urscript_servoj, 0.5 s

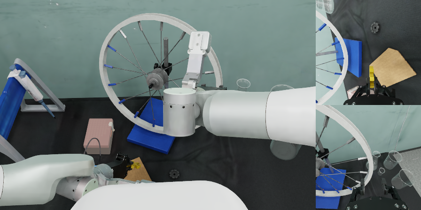R joints 116 12 -120 -93 148 -7 -80, 573 -86 317, 79 -33 -52, -27 -94 19, 39. L joints -93 49 131 -111 -23 28 3, 479 141 82, 64 -32 -70, -67 20 -71, 9. Camera -8 4 890, 67 6 -74, 5 -100 -3
servoj([2.0230, 0.2120, -2.0965, -1.6296, 2.5894, -0.1219, -1.3899]) # right
rq_move(112) # right
servoj([-1.6308, 0.8512, 2.2870, -1.9397, -0.3940, 0.4943, 0.0514]) # left
rq_move(223) # left

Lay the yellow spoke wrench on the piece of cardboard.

rq_move(109) # right
servoj([-1.5846, 0.8557, 2.2488, -1.9393, -0.3358, 0.5191, 0.0154]) # left
rq_move(255) # left
